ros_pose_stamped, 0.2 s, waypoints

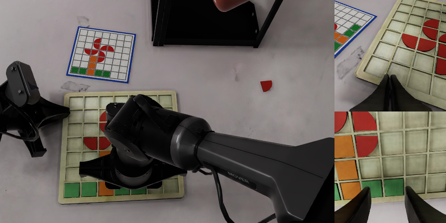R 212 -16 38, 6 -3 -100, -1 -100 3, 38. L 349 119 15, 31 -77 -56, -93 -38 1, 0. Camera 5 -1 702, 45 -10 -89, -3 -99 10
right_pose: {position: {x: 0.2121, y: -0.0163, z: 0.0380}, orientation: {x: 0.999, y: -0.003, z: 0.028, w: 0.016}}
right_gripper: {position: 0.0376}
left_pose: {position: {x: 0.3488, y: 0.1192, z: 0.0152}, orientation: {x: 0.733, y: -0.491, z: 0.388, w: 0.266}}
left_gripper: {position: 0.0000}

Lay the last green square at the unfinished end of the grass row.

right_pose: {position: {x: 0.2046, y: -0.0566, z: 0.0541}, orientation: {x: 0.999, y: 0.002, z: 0.012, w: 0.032}}
right_gripper: {position: 0.0381}
left_pose: {position: {x: 0.3361, y: 0.1286, z: -0.0101}, orientation: {x: 0.756, y: -0.494, z: 0.348, w: 0.251}}
